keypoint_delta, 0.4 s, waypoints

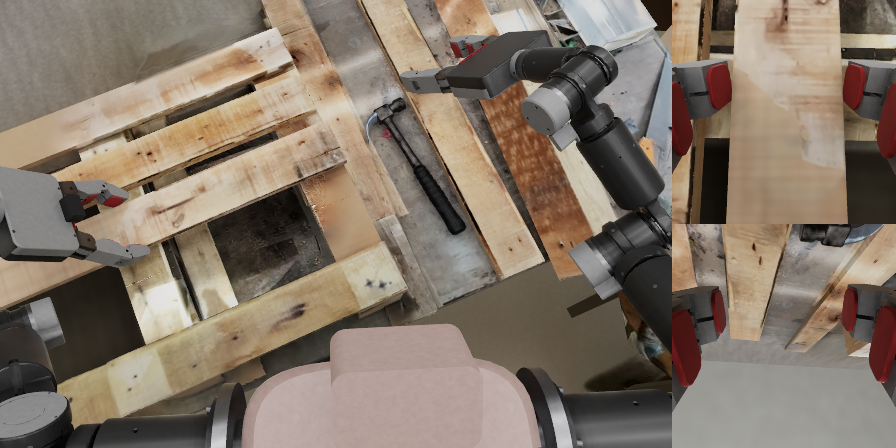R 179 1035 663, -39 77 51, -80 -2 -59, 106. L -393 1077 347, 45 87 20, 39 1 -92, 90. Camera 1213, -1 95 31, 100 1 0

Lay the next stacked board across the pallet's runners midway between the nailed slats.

R500499502500500500500499499 L500512500483500539517500461
